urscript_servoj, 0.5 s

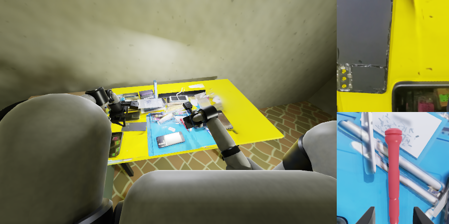R joints 3 10 -21 -117 4 76 -3, 525 -58 62, 48 22 -85, 42 -91 1, 27. L joints -25 63 -29 -106 -14 24 -75, 500 304 120, 1 -15 -99, -100 -9 1, 79. Torso joints 640. Base. Camera 62 62 626, 70 0 -71, 0 -100 1
servoj([0.0449, 0.1824, -0.3715, -2.0401, 0.0618, 1.3288, -0.0607]) # right
rq_move(180) # right
servoj([-0.4355, 1.1042, -0.5101, -1.8550, -0.2420, 0.4150, -1.3114]) # left
rq_move(32) # left
set_torso([0.640])
set_base([0.000, 0.000, 0.0000])

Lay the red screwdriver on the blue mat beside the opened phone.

servoj([0.0449, 0.1824, -0.3737, -1.9978, 0.0524, 1.2802, -0.0663]) # right
rq_move(177) # right
servoj([-0.3931, 1.2329, -0.4731, -1.9251, -0.1050, 0.4180, -1.2530]) # left
rq_move(35) # left
set_base([0.000, 0.000, 0.0001])
